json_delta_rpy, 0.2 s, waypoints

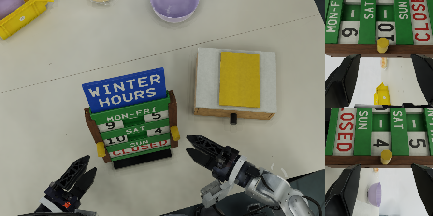R 234 -92 159, 70 70 -15, 21 0 98, 59. L 243 120 158, 64 -75 -15, -20 2 -98, 60. Camera 77 9 939, 30 -8 -95, -24 -97 0

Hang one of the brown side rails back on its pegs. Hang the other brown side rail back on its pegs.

{"right": {"position": {"x": -5.8, "y": -7.8, "z": 2.9}, "rotation": {"roll": 0.3, "pitch": 0.2, "yaw": -0.1}, "grip": 0.73}, "left": {"position": {"x": -5.1, "y": 8.2, "z": 3.6}, "rotation": {"roll": -0.3, "pitch": -0.5, "yaw": 0.2}}}
